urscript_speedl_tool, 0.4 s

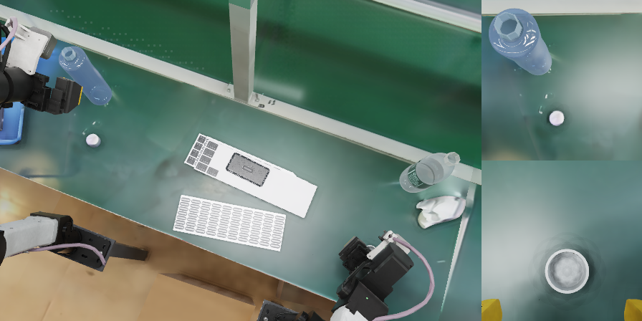R 298 963 37, 35 86 38, 73 0 -68, 65. L -364 710 353, 18 86 48, 94 0 -35, 94. Camera 1031, 0 96 27, 100 0 0

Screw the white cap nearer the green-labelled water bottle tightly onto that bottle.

speedl(in_tool([-0.004, 0.007, 0.089, 0.00, -0.01, -0.01]), a=5) # right
rq_move(92) # right
speedl(in_tool([0.000, 0.000, 0.000, 0.00, 0.00, 0.00]), a=5) # left
rq_move(0) # left
